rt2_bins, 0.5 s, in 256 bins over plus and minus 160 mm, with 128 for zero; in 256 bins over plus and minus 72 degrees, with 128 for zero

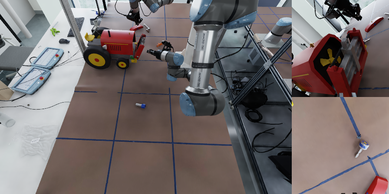R 515 -333 184, -4 -31 -95, 89 -44 11, 15. L 386 140 222, 66 -67 -34, -67 -33 -67, 16. Camera 375 1114 1009, 2 -56 -83, -100 -3 0

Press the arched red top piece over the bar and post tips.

0 152 30 83 120 141 99 214 128 128 128 128 128 128 208
